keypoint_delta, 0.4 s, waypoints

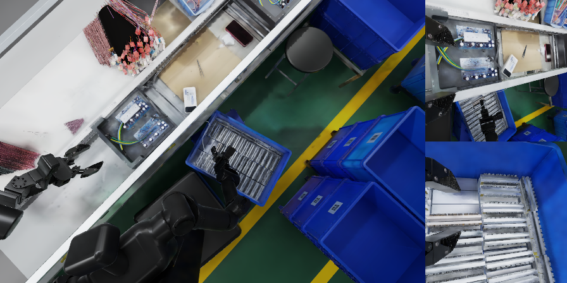R 37 1491 76, -7 87 49, 82 33 -47, 36. L -443 814 23, 47 77 44, 64 4 -76, 41. Camera 1828, 0 100 9, 100 0 0

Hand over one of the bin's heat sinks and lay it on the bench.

R485512479484501492492506490 L500500500503500497498500503
